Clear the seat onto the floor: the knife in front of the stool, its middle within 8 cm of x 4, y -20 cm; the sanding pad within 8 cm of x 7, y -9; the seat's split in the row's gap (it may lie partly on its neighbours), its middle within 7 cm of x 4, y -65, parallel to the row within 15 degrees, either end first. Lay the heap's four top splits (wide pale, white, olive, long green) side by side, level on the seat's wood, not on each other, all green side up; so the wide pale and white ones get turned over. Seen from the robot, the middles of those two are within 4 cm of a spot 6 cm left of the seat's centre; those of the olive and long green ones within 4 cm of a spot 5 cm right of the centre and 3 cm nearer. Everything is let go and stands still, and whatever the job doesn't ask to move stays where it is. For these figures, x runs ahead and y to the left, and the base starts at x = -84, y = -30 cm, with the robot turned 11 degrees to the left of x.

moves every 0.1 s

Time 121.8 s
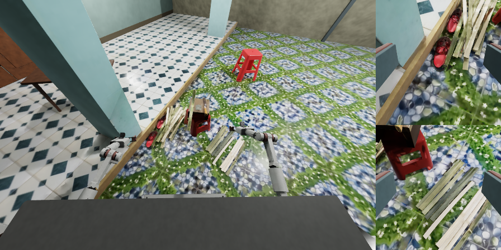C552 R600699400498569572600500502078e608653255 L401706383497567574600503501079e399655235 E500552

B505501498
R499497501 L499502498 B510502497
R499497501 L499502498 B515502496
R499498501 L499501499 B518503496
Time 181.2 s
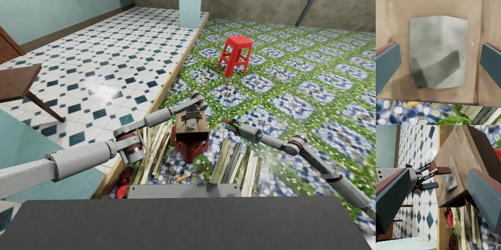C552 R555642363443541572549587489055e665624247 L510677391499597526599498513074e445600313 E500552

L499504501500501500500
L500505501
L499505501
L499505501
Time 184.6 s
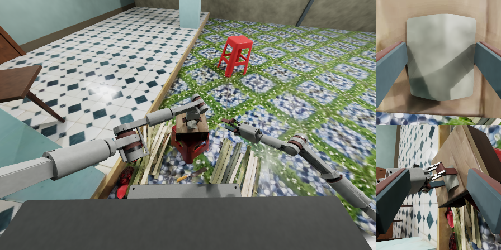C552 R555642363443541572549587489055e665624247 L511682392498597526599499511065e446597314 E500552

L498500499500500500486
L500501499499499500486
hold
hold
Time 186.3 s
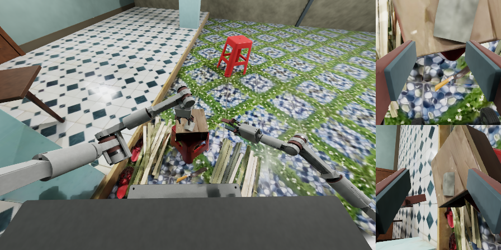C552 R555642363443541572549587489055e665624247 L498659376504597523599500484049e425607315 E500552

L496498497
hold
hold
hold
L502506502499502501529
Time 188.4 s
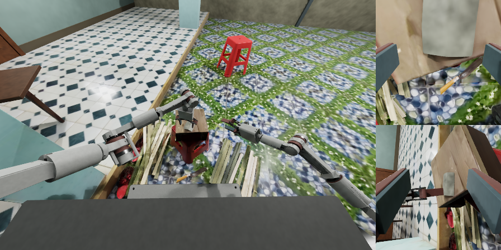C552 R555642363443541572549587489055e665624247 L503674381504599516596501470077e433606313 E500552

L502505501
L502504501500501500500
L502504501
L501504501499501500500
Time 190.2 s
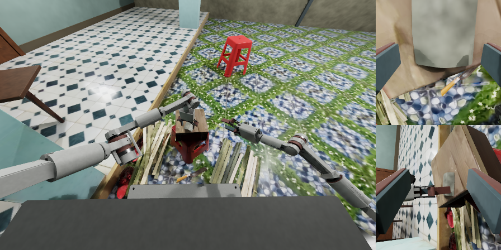C552 R555642363443541572549587489055e665624247 L505679383505599514594500466075e436605314 E500552

L501504500
L501504500
L501505500
L501505499
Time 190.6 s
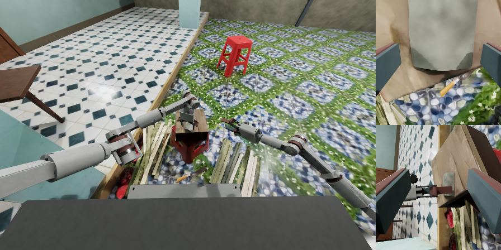C552 R555642363443541572549587489055e665624247 L505680383505599514594500466075e436605313 E500552

L501504499
L501504500
L500505500499500500500
L500504500
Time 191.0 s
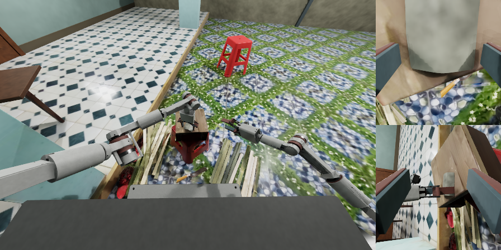C552 R555642363443541572549587489056e665624247 L505682383505599513594500466075e437605313 E500552

L500502500
L500503500
L500504500
L500503500
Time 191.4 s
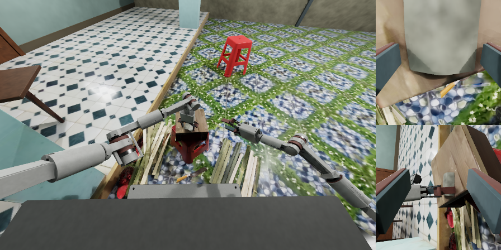C552 R555642363443541572549587489056e665624247 L505683383505599513594500466075e437605313 E500552

L500503500
L500503500
L500504500
L500504500
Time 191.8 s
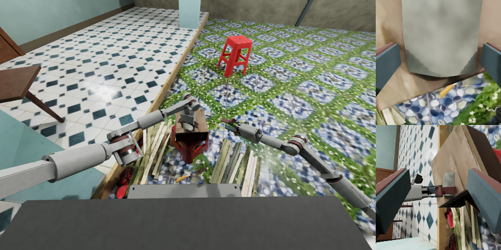C552 R555642363443541572549587489056e665624247 L505684383505599513594500466075e437605313 E500552

L500500500
L500500500
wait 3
L500502500501500501500
hold
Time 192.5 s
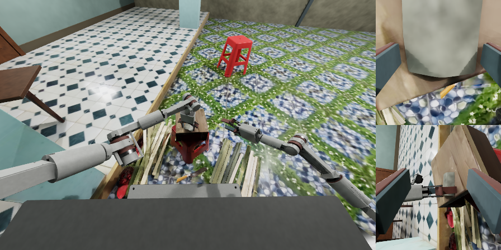C552 R555642363443541572549587489056e665624247 L506684383504599514594501466075e438605313 E500552

hold
hold
hold
L500499500499499500476
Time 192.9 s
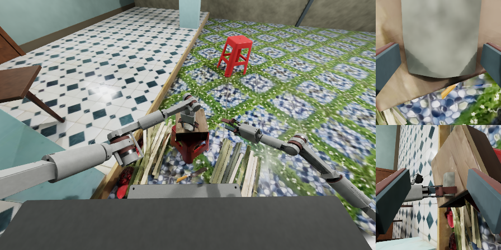C552 R555642363443541572549587489056e665624247 L506683383504599514594501465072e438605313 E500552

L500497500499499500476
L500498500500500500481
L499501500500500500486
L499501500500500500486
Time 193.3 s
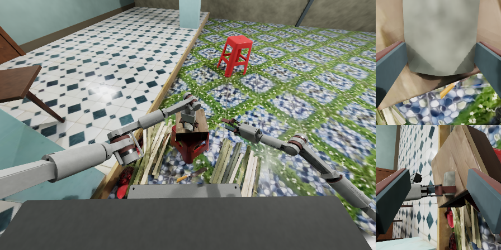C552 R555642363443541572549587489056e665624247 L507683383505599514594500466065e438604313 E500552

L499501499500500500486
hold
hold
hold
L500501496500495500490
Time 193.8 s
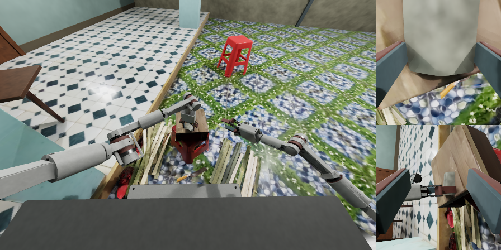C552 R555642363443541572549587489056e665624247 L506683383505599514594500467065e438605313 E500552

L500501492500491500490
L500501491500493500490
L501501492500494499490
L501501492499494499490
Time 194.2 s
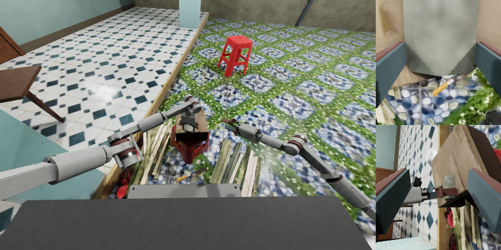C552 R555642363443541572549587489056e665624247 L506683380503599514597500478065e437608311 E500552

L500501492499494500490
L500500494500494500490
L501501494500496500490
L501501494500496500490
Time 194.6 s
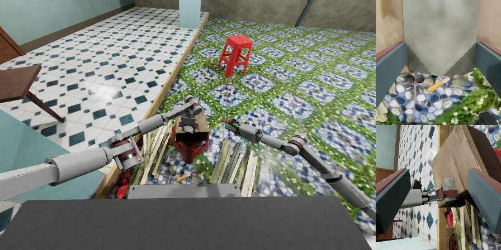C552 R555642363443541572549587489056e665624247 L506683378502599514599500486065e437609310 E500552

L501500495500496499490
L501501495500497499490
L500501496500496500490
L500501496500496500490
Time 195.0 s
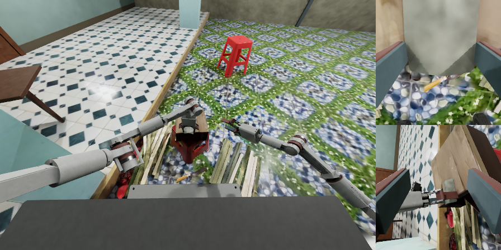C552 R555642363443541572549587489056e665624247 L506683376502599514600499492065e437611309 E500552

L500500495500496500490
L501500495500496500490
L501501495500496500490
L500501495500496499490
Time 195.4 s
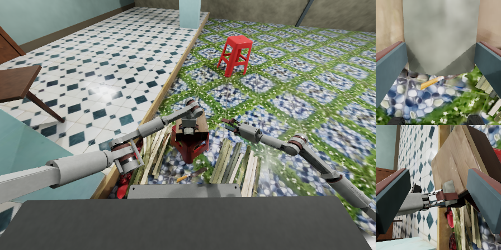C552 R555642363443541572549587489056e665624247 L506683374501599514600499499065e437612308 E500552

L500501495499497499490
L500500495499497500490
L500500497500497500490
L501501498
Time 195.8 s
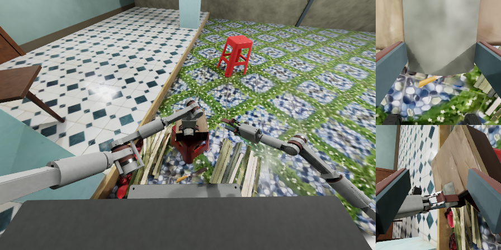C552 R555642363443541572549587489056e665624247 L506683373501599514600499502065e437613307 E500552

hold
hold
hold
L501500500500500500514
L500500500500500500507
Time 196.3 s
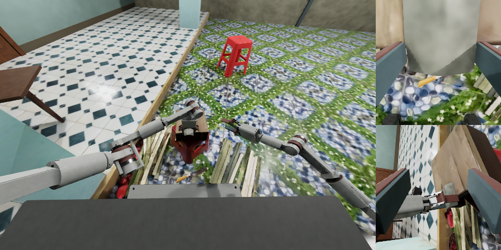C552 R555642363443541572549587489056e665624247 L506683372501599514600499502069e437613307 E500552

L500501500500500500505
hold
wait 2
L500500498
L500500497
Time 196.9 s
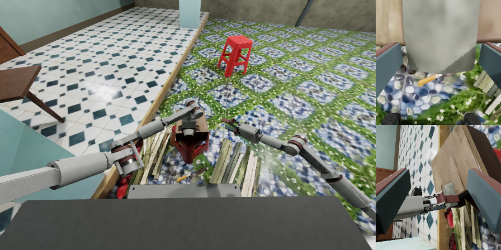C552 R555642363443541572549587489056e665624247 L506683372501599513600499502072e437613307 E500552

L500501496
L500501496
L500501496
L500501497
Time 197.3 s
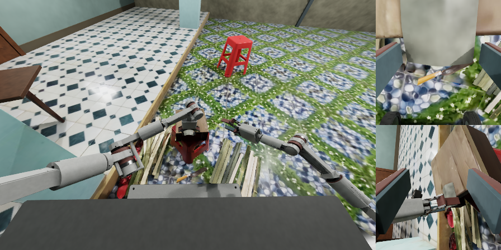C552 R555642363443541572549587489056e665624247 L506683370501599513600499502072e437615306 E500552

L500502499
L500504500
L500505500
L500505500
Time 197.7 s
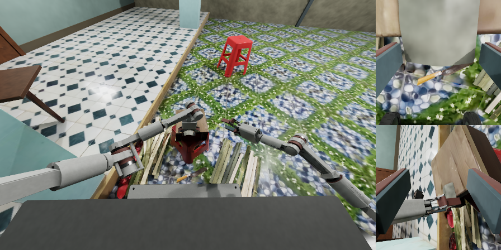C552 R555642363443541572549587489056e665624247 L506684370501599513600499502072e437615306 E500552

L500504500
L500502500
hold
hold
hold
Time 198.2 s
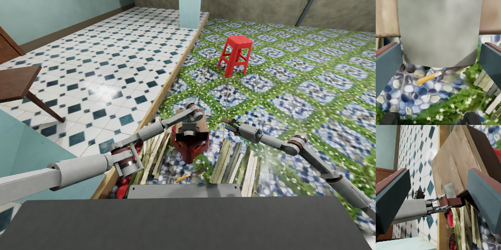C552 R555642363443541572549587489056e665624247 L506685370501599513600499502072e437615306 E500552

L500501500500500500476
L500501500500500500476
L500501500500500500484
L500500500500500500484
L500501500500500500484
L500501500
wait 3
L493482494500503500490
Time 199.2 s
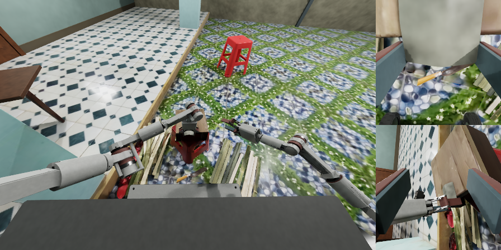C552 R555642363443541572549587489056e665624247 L506684369501599513600499502065e436616306 E500552

L487464489500507500490
L478465483501512500490
L470471477501515500490
L467475474500516500490
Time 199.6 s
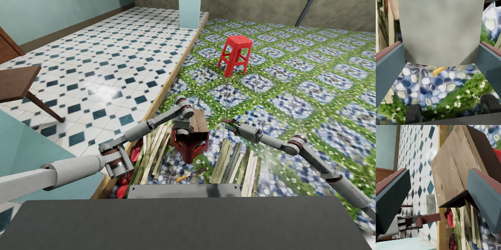C552 R555642363443541572549587489056e665624247 L496669361503599514599499483065e424619306 E500552

L467474475500516500490
L467474475500516500490
L467474475500516500490e474512492
L467474475501516499490e478512490
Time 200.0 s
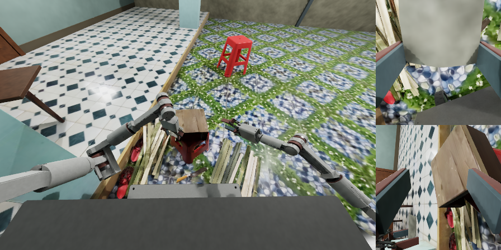C552 R555642363443541572549587489056e665624247 L482658349506599512591500458065e412623305 E500552

L469474474500515499490
L481486485500508500490
L495497497
hold
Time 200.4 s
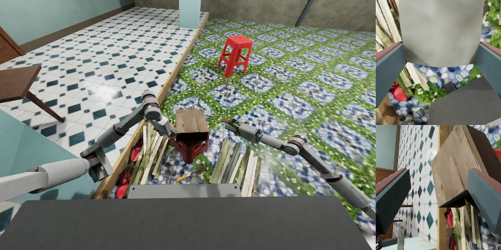C552 R555642363443541572549587489056e665624247 L475653344508599512586499449065e406624304 E500552

hold
L502504501e500501500
L506515503499502499490e499503497
L509529505498504499490e497507494
L512544506497504499490e497510491
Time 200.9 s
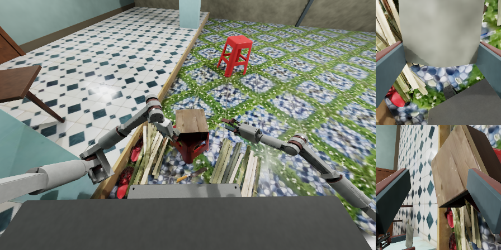C552 R555642363443541572549587489056e665624247 L478659345510599511585497447065e405625302 E500552

L513558506497505499490e496512488
L511570505498506499490e494514485
L507580504498507499490e493516483
L502588501498508499490e494516481
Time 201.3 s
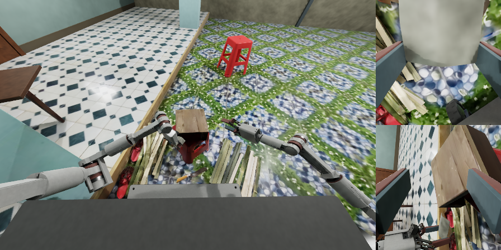C552 R555642363443541572549587489056e665624247 L484691349514599507578493438065e403631296 E500552

L495593497499509500490e493516480
L488595493500510501490e493516479
L481595488501510501490e493515479
L476591483502510502490e492514479
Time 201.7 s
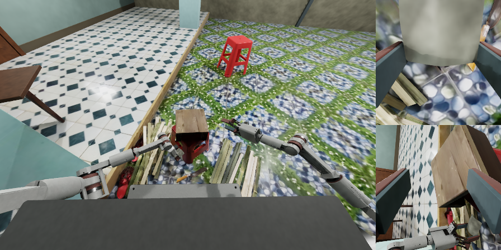C552 R555642363443541572549587489056e665624247 L480731347515599506568495427065e401638287 E500552

L471584479502511502490e493513480
L470574477501511502490e494511481
L470564477501509502490e495509484
L475550479501507502490e496508487
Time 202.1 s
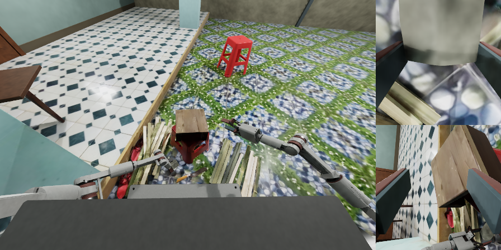C552 R555642363443541572549587489056e665624247 L470758339514599507557498418065e399642281 E500552

L479536483501506502490e497506490
L488521490501504500490e497504494
L495508496e498502497
L499502499
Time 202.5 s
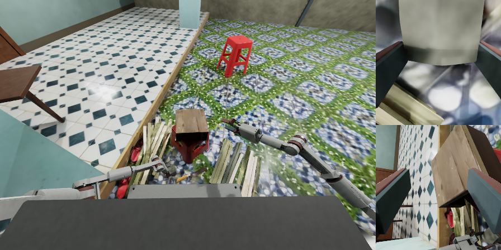C552 R555642363443541572549587489056e665624247 L464768334513599508552500415065e398643278 E500552

hold
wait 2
L500502500
L500504500
L500505499e510507488
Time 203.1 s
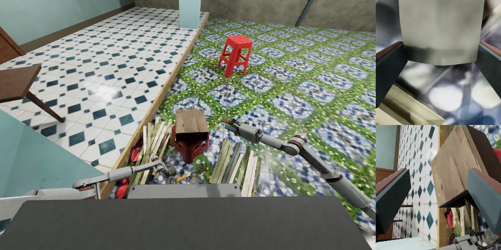C552 R555642363443541572549587489056e665624247 L464769334513599508552500415065e398643278 E500552

L500504499e513509484
L502505497
L501505500
L500504500e512505491
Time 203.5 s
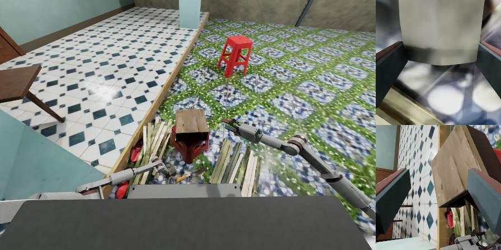C552 R555642363443541572549587489056e665624247 L464771334513599508552500414065e401645273 E500552

L500504500e514506489
L502505498
L502505498499500501490
L500504500
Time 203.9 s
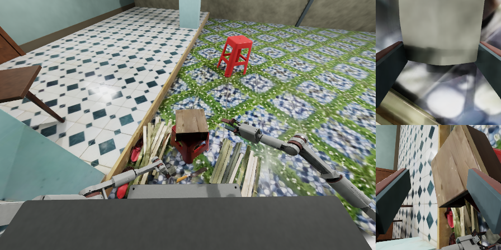C552 R555642363443541572549587489056e665624247 L464773334512599507552500415065e406647271 E500552

L501502501
Le503502495
Le502503495
hold
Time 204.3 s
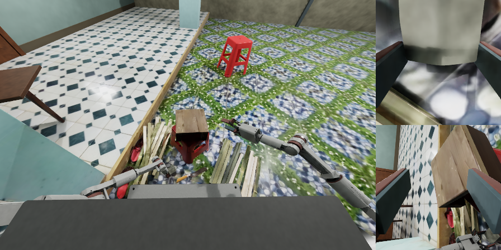C552 R555642363443541572549587489056e665624247 L464773335512599507552500414065e407647270 E500552

hold
hold
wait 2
L500500500500500500514
L500500500500500500514
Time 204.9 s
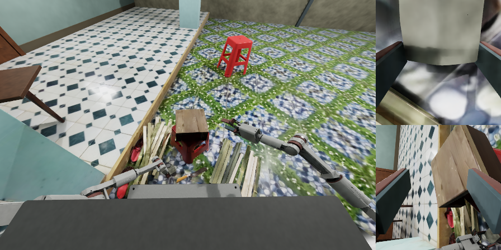C552 R555642363443541572549587489056e665624247 L464773335512599507552500415070e407647270 E500552

L500500500500500500512
hold
hold
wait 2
L499479502500499500500
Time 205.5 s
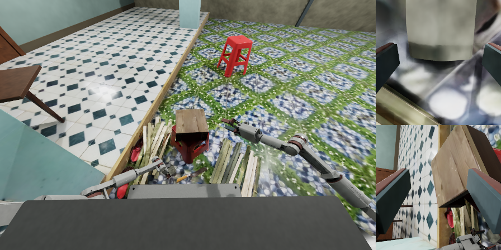C552 R555642363443541572549587489056e665624247 L464771334512599507552500415077e406647270 E500552

L498458504
L490458515502493499500
L482464526502488498500
L477469532502486499500
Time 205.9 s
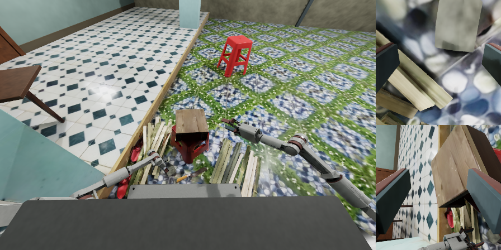C552 R555642363443541572549587489056e665624247 L459754341512599510562500422077e398647268 E500552

L476472536502484499500
L487484522501491499500
L496496506
hold
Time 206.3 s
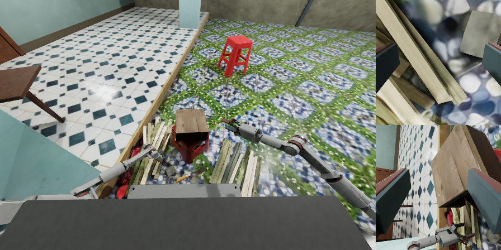C552 R555642363443541572549587489056e665624247 L454748350512598513571501429077e395646270 E500552

hold
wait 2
L494501513501495500500e503500502
L479501541504482499500e511498509
L464500564505470498500e519495516
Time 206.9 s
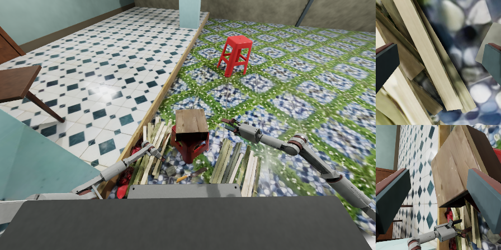C552 R555642363443541572549587489056e665624247 L447749360510598518582502444077e398645272 E500552

L458502564504466497500e524492521
L465503550503469496500e523492519
L479503527501480497500e516494513
L494502509500492499500e507497506
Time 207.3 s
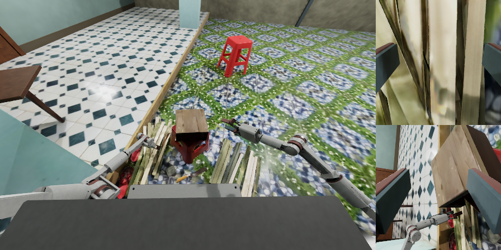C552 R555642363443541572549587489056e665624247 L434750378506597524597500477077e405643278 E500552

L499501502
hold
hold
hold
L501502500500501500476
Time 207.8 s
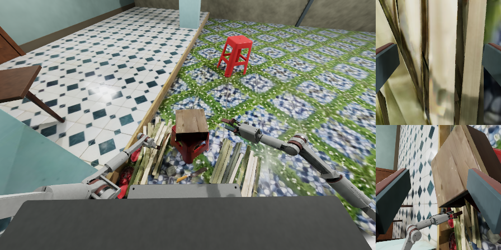C552 R555642363443541572549587489056e665624247 L434750378506597524598500478074e406642279 E500552

L501503501500501500476
L501504501500500500483
L502504501
L502504500
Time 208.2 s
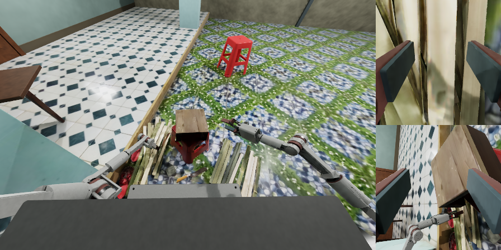C552 R555642363443541572549587489056e665624247 L435752378506597524597500478052e406642280 E500552

L501504500
L501504501
L501504501500501500500
L502504501
